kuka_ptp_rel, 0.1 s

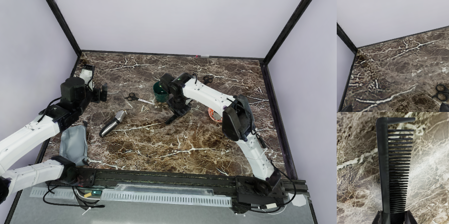R joints 52 140 124 -74 0 92, 316 -44 46, 0 0 -100, -70 -71 0, 22. L joints -23 62 39 -4 -22 3, 351 321 219, 91 2 -42, -7 -98 -21, 91. Camera -121 -11 866, 48 1 -88, 5 -100 1

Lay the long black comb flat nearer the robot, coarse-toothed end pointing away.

R: PTP_REL {A1 1.07, A2 -4.17, A3 -7.16, A4 2.78, A5 0.01, A6 -4.34}
R: GRIP(0.0)
